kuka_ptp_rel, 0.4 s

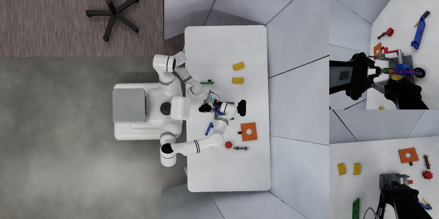R joints 92 104 -154 -52 78 65 74, 417 -10 128, 26 -2 -97, -5 -100 1, 16. L joints -15 -120 139 85 16 -43 26, 391 21 51, 67 -30 -68, -70 2 -71, 10. Camera -17 -50 2007, 0 3 -100, 100 -2 0

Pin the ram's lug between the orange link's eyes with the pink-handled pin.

R: GRIP(6.1)
L: PTP_REL {A1 -1.74, A2 0.26, A3 1.43, A4 -0.48, A5 0.50, A6 -0.98, A7 -3.60}
L: GRIP(0.5)
